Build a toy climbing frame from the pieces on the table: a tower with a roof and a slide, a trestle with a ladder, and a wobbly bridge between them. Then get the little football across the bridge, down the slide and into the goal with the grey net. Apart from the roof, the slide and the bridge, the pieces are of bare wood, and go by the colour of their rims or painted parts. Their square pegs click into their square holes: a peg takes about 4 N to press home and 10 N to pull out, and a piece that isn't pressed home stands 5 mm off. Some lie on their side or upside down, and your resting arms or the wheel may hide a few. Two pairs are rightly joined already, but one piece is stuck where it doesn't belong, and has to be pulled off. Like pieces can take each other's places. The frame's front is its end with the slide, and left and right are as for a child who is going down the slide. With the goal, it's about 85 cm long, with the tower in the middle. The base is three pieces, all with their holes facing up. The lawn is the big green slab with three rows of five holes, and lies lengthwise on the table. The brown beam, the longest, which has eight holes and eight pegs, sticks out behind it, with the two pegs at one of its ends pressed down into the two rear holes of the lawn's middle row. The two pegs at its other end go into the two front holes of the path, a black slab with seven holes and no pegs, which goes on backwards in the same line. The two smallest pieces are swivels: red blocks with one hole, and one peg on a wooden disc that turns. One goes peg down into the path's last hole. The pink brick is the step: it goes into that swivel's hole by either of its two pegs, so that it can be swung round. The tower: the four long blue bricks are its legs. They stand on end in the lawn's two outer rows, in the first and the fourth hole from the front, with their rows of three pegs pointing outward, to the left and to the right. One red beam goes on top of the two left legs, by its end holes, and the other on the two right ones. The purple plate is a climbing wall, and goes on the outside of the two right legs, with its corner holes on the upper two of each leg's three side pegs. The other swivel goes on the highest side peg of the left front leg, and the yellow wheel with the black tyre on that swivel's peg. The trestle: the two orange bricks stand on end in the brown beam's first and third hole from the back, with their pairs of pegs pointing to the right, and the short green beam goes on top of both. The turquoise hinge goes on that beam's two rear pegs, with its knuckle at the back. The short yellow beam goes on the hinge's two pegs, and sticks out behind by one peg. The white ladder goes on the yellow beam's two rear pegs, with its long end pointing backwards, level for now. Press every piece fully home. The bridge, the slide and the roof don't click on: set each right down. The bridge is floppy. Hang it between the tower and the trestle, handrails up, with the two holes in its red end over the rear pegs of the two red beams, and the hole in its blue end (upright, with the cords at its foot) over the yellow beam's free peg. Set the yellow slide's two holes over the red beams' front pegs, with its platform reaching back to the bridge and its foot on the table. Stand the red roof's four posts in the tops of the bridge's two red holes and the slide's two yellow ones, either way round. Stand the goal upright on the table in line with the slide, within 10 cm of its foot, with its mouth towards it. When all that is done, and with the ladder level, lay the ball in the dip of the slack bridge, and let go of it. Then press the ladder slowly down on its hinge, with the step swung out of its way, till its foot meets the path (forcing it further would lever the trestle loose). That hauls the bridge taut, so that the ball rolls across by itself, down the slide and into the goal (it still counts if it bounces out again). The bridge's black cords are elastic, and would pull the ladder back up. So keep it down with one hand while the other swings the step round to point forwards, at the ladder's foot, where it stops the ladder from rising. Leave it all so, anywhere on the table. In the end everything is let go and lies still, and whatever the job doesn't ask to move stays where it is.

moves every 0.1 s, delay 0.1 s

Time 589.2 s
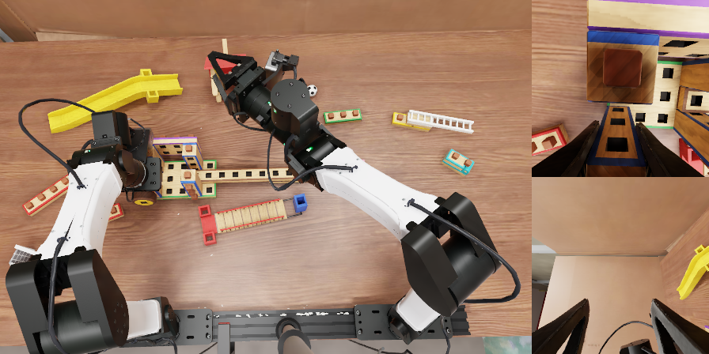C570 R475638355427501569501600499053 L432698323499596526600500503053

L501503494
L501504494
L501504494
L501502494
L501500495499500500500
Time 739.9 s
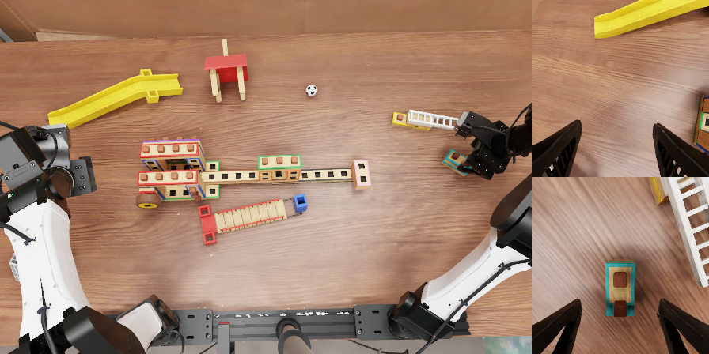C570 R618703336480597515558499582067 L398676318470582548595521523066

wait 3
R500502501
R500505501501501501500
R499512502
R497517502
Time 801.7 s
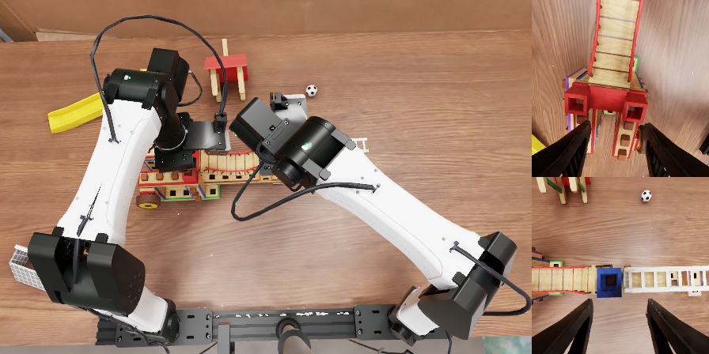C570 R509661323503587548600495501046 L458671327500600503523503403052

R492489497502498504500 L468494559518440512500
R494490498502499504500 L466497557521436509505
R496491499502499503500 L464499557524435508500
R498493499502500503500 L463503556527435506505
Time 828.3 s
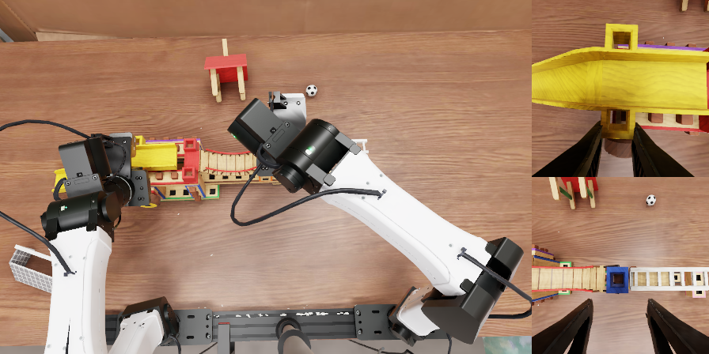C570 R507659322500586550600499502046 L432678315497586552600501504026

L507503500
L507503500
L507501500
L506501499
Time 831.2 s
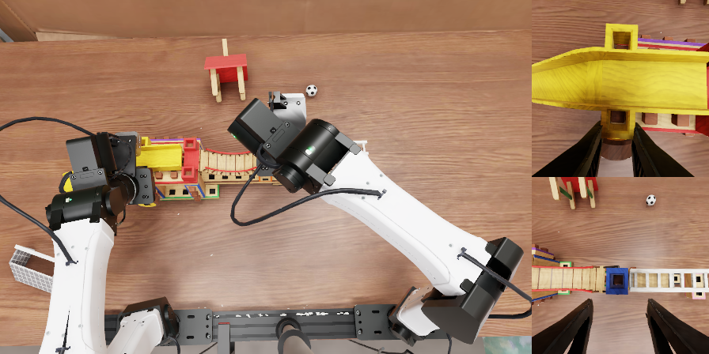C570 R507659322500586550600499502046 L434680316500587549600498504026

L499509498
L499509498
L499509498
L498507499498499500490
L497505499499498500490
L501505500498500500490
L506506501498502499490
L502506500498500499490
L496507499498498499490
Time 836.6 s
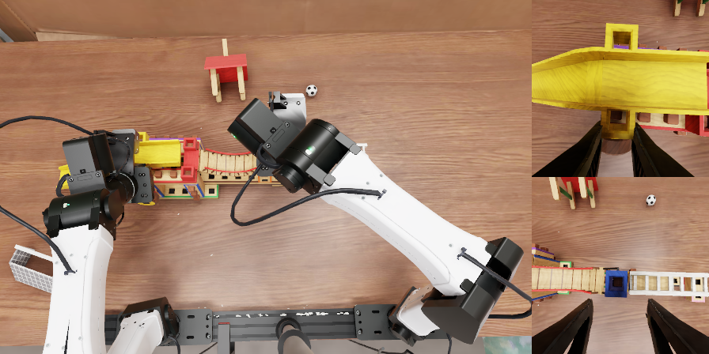C570 R507659322500586550600499502046 L434675317498584553600499504026

L500494499
L501495499
L501495499
L500496499
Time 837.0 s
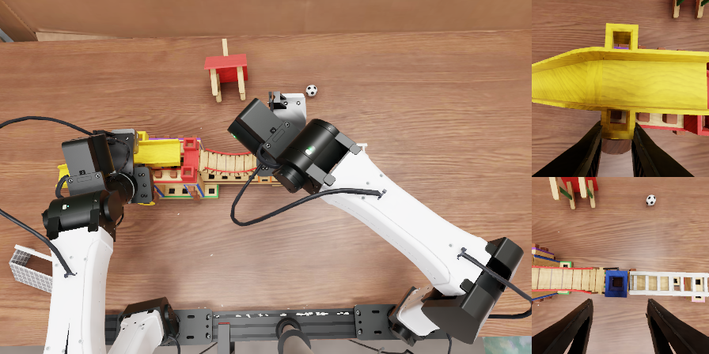C570 R507659322500586550600499502046 L434675317498584554600499504026

L500496499
L500497499
hold
L500502499
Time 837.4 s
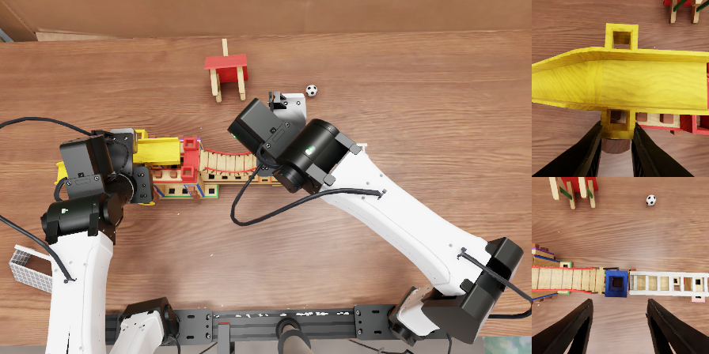C570 R507659322500586550600499502046 L435673317498583556600499504026

L500503499
hold
hold
hold
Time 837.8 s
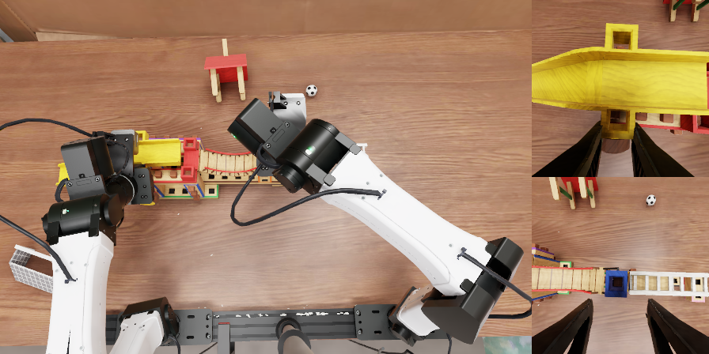C570 R507659322500586550600499502046 L435674316499583556600499503026

hold
L498500500
L497502499
L495502499499501500490
L493503499
L493503499498503501490
L493504500498504501490
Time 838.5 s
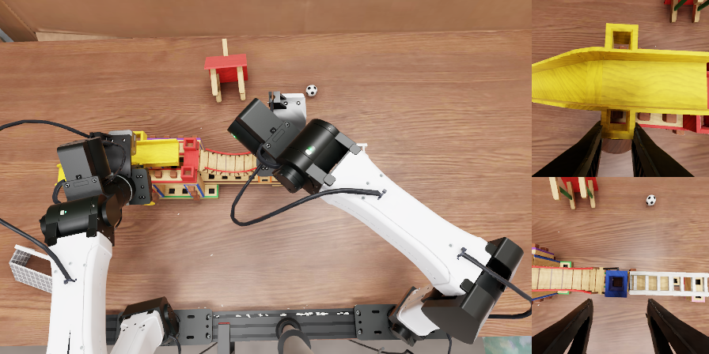C570 R507659322500586550600499502046 L434674316499583556600499503026

L495506500497503500490
L496508501496503500490
L499509501496503500490
L500509501495502500490
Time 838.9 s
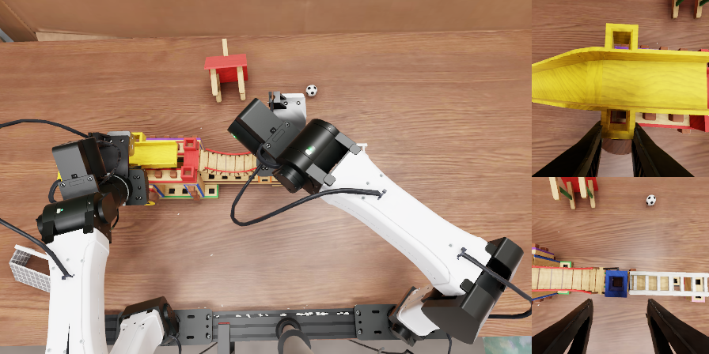C570 R507659322500586550600499502046 L433676316501584554600499501026

L501507501496501500490
L502506501497501500490
L502503501
L503502501
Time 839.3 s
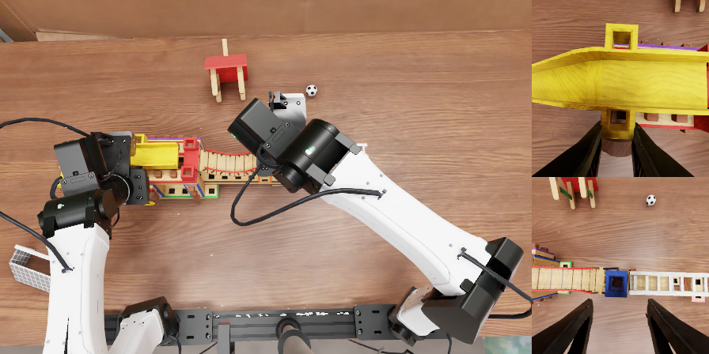C570 R507659322500586550600499502046 L433677316501585553600498501026

L504502501
L504503501
L502503500
L500503500
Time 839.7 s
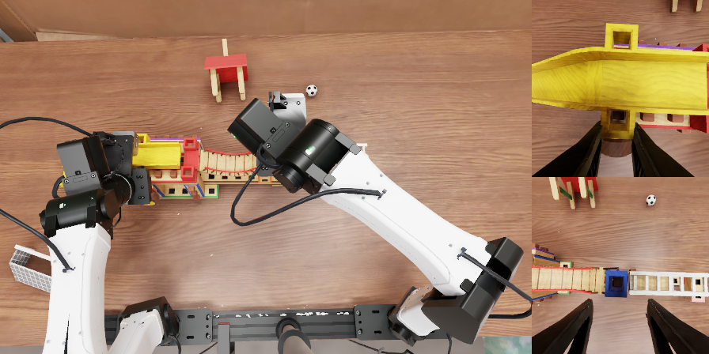C570 R507659322500586550600499502046 L434677317502585553600498500026

L500503500
L500503500
L500503500
L499502500
hold
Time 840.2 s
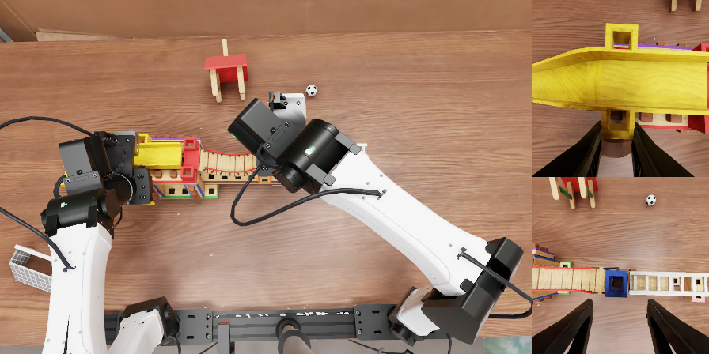C570 R507659322500586550600499502046 L434678317502585552600498500026

hold
hold
hold
hold
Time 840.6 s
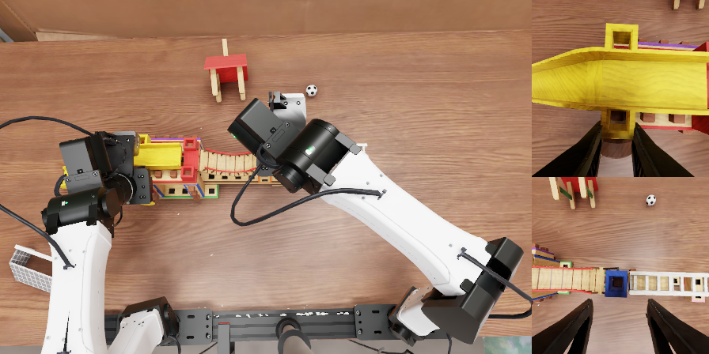C570 R507659322500586550600499502046 L434678317501586552600498500026

hold
L500498501
L500498501
L500499501
L500501501500500499490
L500502501499500499490
L500504501
L500504501498500499490
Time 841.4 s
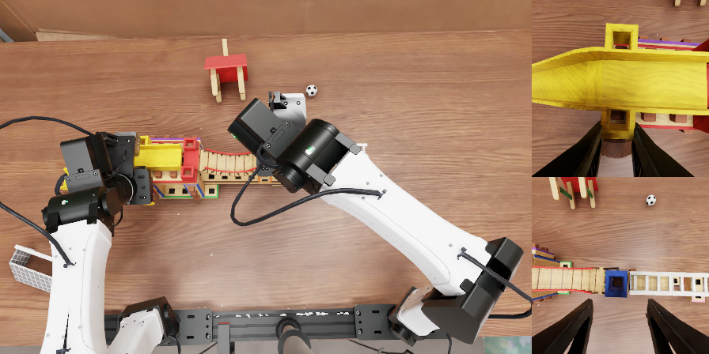C570 R507659322500586550600499502046 L434679316502586550600498500026

L500505501497500499490
L500507501497500499490
L500507500
L500506500498500499490
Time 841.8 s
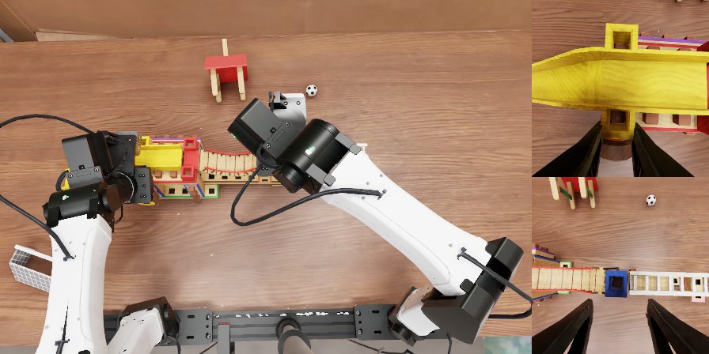C570 R507659322500586550600499502046 L434680317502587549600498500026

L500506500
L500506500
L500505499
L500505499
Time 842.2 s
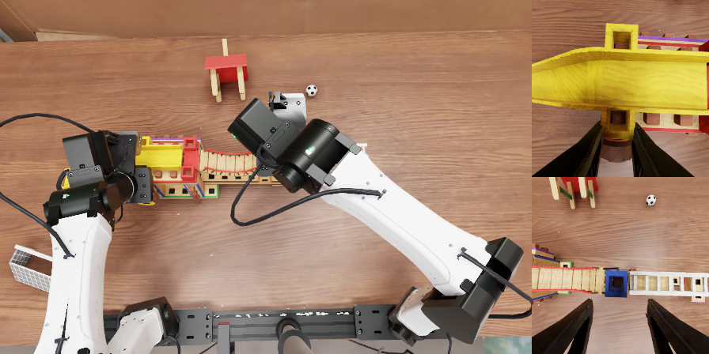C570 R507659322500586550600499502046 L434681317502588548600498500026

L500505499
L500505499
L501505499
L501505499
L501504499
L498503499499499499490
L496502499499498500490
L501502500499500500490
L506502500499502499490
L500503500499500499490
L494503499499497499490
L499503500498499499490
L506504500498502499490
L502504500499500499490
L496504498499498499490
L499503499
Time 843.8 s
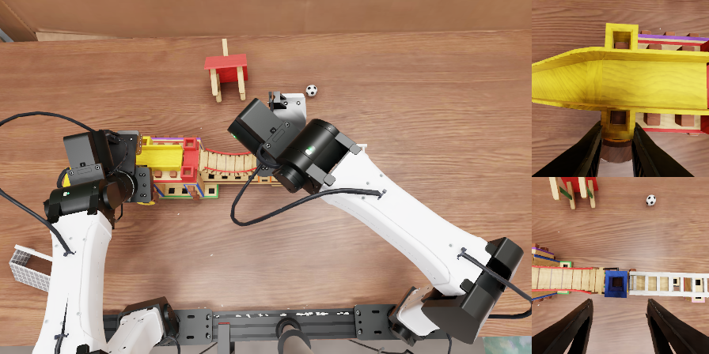C570 R507659322500586550600499502046 L433681317501588547600499499026

L503503499499500499490
L502503499
L501503499
L501503499
L501503499
L501503499
L501503499
L501503499
L501503499
L501503499499499499514
L501503499499499499513
L501503499499499499511
L501498499
L501498499
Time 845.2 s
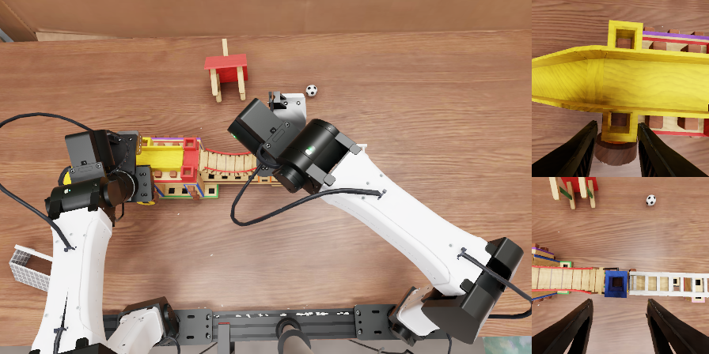C570 R507659322500586550600499502046 L433682317502589545600497501038

L501498499
L501494499502502501500
L501490500504503502500
L499485498504502502500
L498482497503502502500
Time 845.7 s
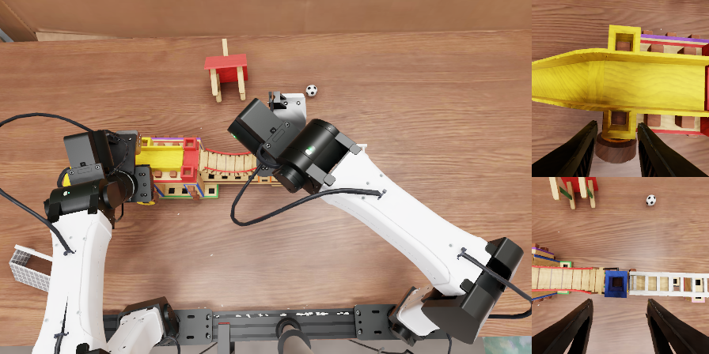C570 R507659322500586550600499502046 L434680317501588548600498501038

L498476494
L497468496502501501500
L497466499503501501500
L496471501503501501500
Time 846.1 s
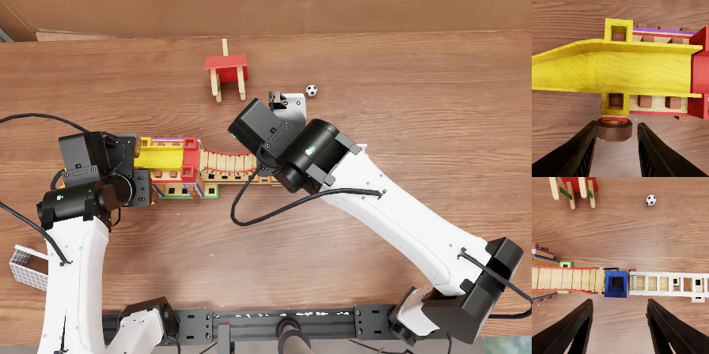C570 R507659322500586550600499502046 L435675314502589545600497499038

L495480502
L495486503
L495489503
L495490503
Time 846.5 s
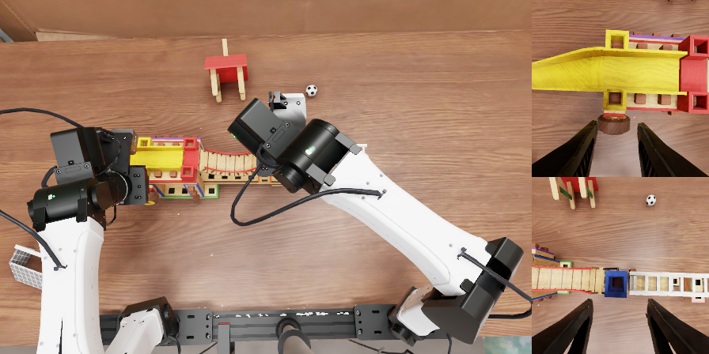C570 R507659322500586550600499502046 L435673313503589545600497499038

L495490503
L495490503
L497492503
L498496501
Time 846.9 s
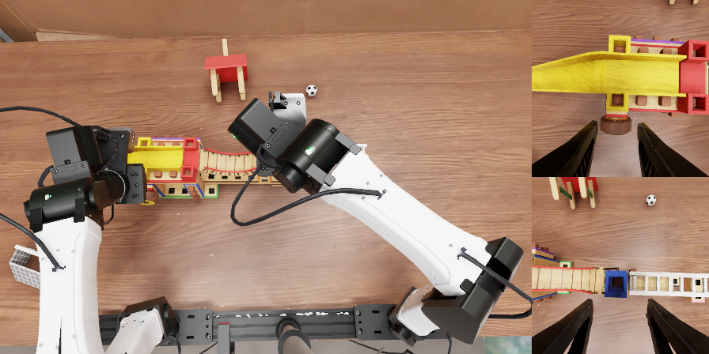C570 R507659322500586550600499502046 L434671314502588547600498499038

L499498500
hold
hold
hold
